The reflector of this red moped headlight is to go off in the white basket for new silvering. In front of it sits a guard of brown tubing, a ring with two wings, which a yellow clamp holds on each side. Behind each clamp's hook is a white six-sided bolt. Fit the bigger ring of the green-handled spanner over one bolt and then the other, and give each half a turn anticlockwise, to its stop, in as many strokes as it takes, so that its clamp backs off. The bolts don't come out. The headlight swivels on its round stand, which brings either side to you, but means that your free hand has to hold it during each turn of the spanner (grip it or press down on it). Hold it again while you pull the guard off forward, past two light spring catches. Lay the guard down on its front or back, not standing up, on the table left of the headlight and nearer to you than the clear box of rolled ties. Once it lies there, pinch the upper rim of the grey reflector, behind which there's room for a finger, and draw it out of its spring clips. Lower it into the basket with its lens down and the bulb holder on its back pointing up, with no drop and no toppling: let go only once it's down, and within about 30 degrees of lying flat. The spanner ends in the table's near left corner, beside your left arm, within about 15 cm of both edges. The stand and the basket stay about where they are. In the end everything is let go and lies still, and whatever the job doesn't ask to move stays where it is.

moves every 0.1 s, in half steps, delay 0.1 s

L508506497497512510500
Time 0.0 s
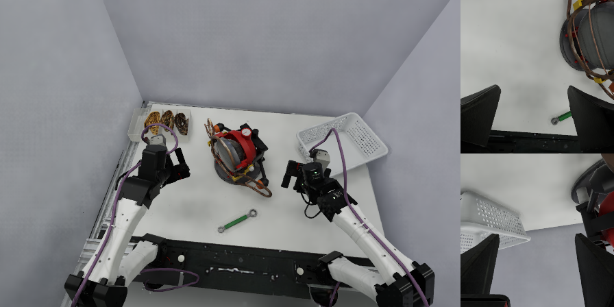C558 R563705352503558581402487512091 L455691354506565576593468520092

L517514497495526520500
L522520496495538529500
L529520496494546535500
L527516496497548537500
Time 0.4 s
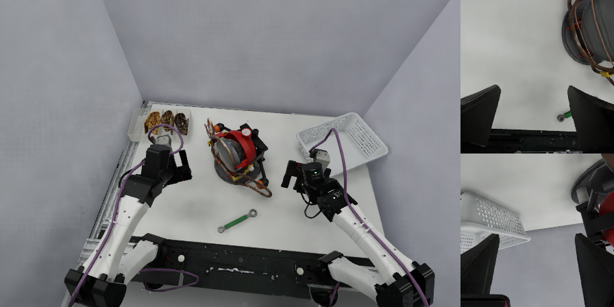C558 R563705352503558581402487512091 L459695353510569572598479506092

L526514497497550537500
L525510499499550538500
L524506501500550536500
L525502499503552535500
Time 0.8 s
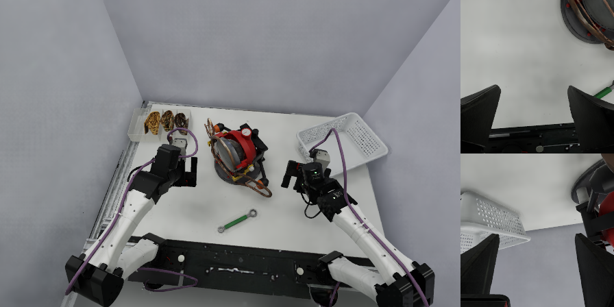C558 R563705352503558581402487512091 L463699351514574566599493486092

L524498501503552535500
L526498502505552534500
L526500502504552533500
L526502502504552533500
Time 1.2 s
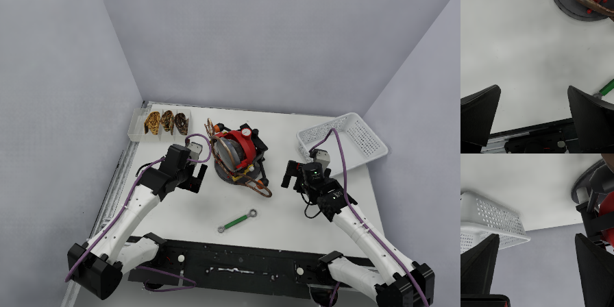C558 R563705352503558581402487512091 L467702350519577561592507463092

L526500502505552534500
L528498503506554532500
L529498501506554532500
L526498502504554531500
